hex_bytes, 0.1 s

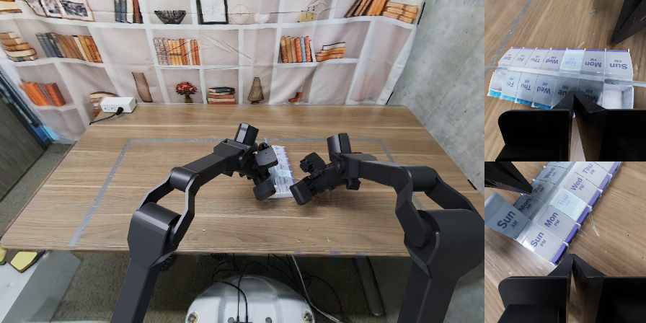R 191 606 469, -40 83 39, 80 10 60, 0. L 79 592 510, 57 75 35, 28 22 -93, 0. Camera 632, -1 72 70, 100 1 0

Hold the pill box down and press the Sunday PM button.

80D7C781E800800800FF88137FC7FB800800800FFF
